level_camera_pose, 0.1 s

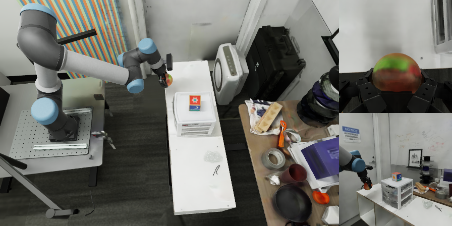R -30 1016 739, 29 96 1, 1 0 -100, 71. Camera 1134, -1 89 46, 100 1 0
R493754435529596501501500400071

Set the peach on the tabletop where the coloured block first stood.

R503756450527596501501500400031
